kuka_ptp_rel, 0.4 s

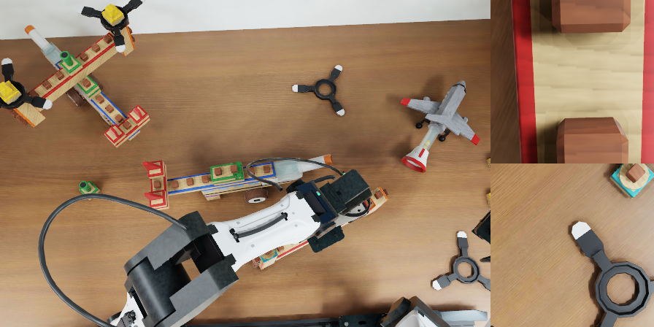R joints -47 56 56 -65 -1 -2, 152 -408 210, 30 -30 -91, -69 -72 0, 56. L joints -61 118 81 -39 1 6, 206 -132 52, 9 -22 -97, -92 -40 0, 32. Camera 30 27 893, 36 -1 -93, -5 -100 -1

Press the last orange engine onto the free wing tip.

R: GRIP(56.0)
L: PTP_REL {A1 0.28, A2 0.07, A3 -0.63, A4 2.08, A5 0.63, A6 0.56}
L: GRIP(0.0)
